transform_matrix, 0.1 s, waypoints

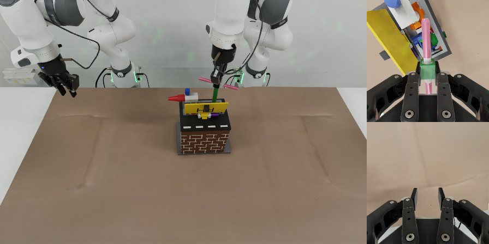R 485 -462 295, 0 -1 -100, -22 -98 1, 40. L 465 89 330, -1 0 -100, -91 42 1, 23. Camera 1058 -40 876, -60 1 -80, 0 100 1
right matrix: 0.976 -0.219 0.004 0.485 -0.219 -0.976 -0.007 -0.462 0.005 0.006 -1.000 0.295; gripper: 0.040
left matrix: -0.417 -0.909 -0.012 0.465 -0.909 0.417 -0.002 0.089 0.007 0.010 -1.000 0.330; gripper: 0.023

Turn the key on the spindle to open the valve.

right matrix: 0.976 -0.217 -0.001 0.485 -0.217 -0.976 -0.007 -0.462 0.000 0.007 -1.000 0.295
left matrix: -0.423 -0.906 -0.007 0.466 -0.906 0.423 -0.004 0.089 0.007 0.004 -1.000 0.331; gripper: 0.000
